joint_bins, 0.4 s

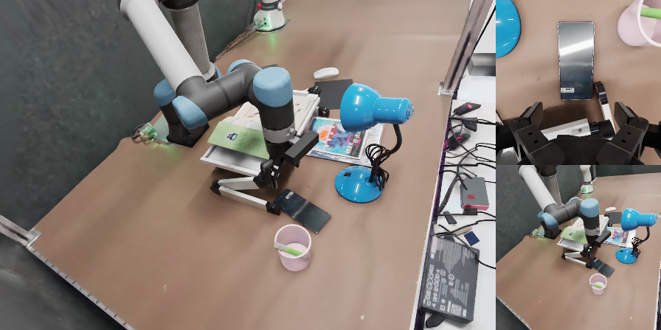R joints -211 -73 102 -119 -90 -15, 552 -179 149, -1 0 -100, -28 -96 0, 85. Camera 796 -599 729, -45 52 -72, 86 47 -20

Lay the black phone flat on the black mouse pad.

130 146 127 111 128 130 255
